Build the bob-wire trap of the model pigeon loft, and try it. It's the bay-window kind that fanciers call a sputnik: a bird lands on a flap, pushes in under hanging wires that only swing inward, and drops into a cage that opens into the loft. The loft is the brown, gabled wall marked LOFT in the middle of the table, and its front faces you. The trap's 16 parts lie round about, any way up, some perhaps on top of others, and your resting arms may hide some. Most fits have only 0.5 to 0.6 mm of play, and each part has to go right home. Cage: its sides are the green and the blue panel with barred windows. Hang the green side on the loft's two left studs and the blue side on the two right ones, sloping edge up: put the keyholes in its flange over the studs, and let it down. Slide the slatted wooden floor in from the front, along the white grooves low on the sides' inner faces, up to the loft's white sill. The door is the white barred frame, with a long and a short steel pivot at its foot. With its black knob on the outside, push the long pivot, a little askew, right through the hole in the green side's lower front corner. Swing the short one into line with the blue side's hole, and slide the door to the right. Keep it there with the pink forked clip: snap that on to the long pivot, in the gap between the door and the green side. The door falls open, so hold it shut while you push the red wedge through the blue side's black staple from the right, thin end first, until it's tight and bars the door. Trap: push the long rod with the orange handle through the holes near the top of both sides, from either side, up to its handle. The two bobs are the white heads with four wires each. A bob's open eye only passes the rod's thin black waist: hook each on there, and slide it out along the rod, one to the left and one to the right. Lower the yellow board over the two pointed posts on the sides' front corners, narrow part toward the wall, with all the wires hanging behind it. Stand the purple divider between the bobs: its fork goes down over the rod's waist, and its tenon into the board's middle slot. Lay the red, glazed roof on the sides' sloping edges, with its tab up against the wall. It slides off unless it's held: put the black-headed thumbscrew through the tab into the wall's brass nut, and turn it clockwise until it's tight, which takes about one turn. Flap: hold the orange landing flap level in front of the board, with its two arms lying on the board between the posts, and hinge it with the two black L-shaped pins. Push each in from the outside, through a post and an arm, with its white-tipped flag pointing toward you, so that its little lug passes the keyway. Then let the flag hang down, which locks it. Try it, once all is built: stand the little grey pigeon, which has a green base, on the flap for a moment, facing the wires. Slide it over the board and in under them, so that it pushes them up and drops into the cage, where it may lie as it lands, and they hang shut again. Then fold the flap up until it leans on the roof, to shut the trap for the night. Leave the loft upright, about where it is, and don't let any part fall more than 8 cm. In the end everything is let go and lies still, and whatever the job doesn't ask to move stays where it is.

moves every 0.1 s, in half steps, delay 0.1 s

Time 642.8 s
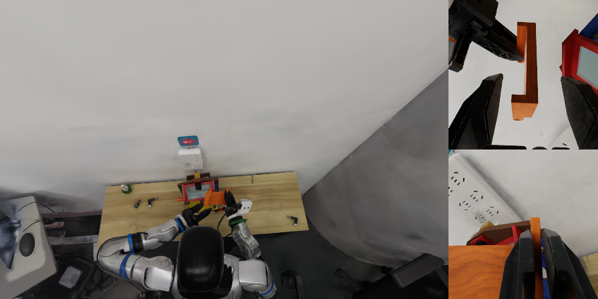C564 R504739319470510595579559519007e540743235 L486737302577526559441563550045e410713259

L502502492
L504502493
L503504495
L502502496
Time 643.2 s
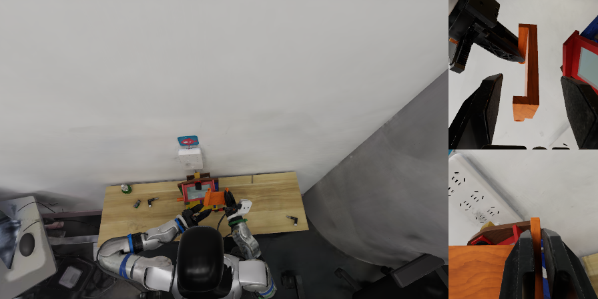C564 R504739319470510595579559519007e540743235 L486737301577526558441563551045e410713259

hold
hold
hold
L511504510500500500474
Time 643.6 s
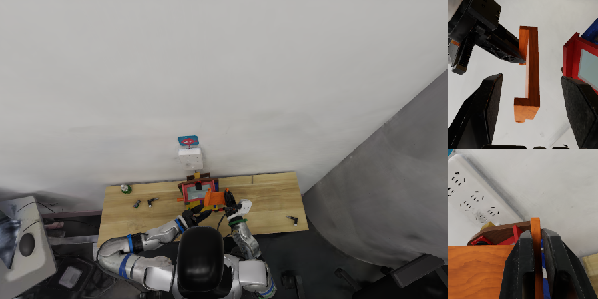C564 R504739319470510595579559519007e540743235 L487737301577525558441563551040e410714260

L520508519502500501474
L525514526501500503485
L522518524
L513514518502498505500
